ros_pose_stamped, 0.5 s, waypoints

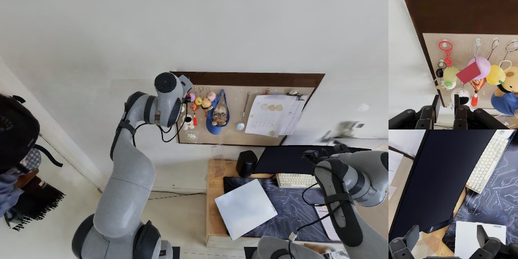R 356 -494 449, 49 1 -87, -79 -42 -45, 90. L 614 166 668, 70 -1 -71, -2 -100 -1, 26. Camera -63 75 1153, 70 1 -71, 0 -100 -2
right_pose: {position: {x: 0.3560, y: -0.4942, z: 0.4492}, orientation: {x: -0.816, y: 0.519, z: -0.212, w: 0.142}}
right_gripper: {position: 0.0895}
left_pose: {position: {x: 0.6140, y: 0.1664, z: 0.6683}, orientation: {x: -0.925, y: 0.013, z: -0.379, w: 0.000}}
left_gripper: {position: 0.0256}

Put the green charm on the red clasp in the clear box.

right_pose: {position: {x: 0.3560, y: -0.4941, z: 0.4489}, orientation: {x: -0.816, y: 0.519, z: -0.211, w: 0.142}}
right_gripper: {position: 0.0896}
left_pose: {position: {x: 0.6602, y: 0.1705, z: 0.7131}, orientation: {x: -0.923, y: 0.028, z: -0.384, w: -0.018}}
left_gripper: {position: 0.0262}
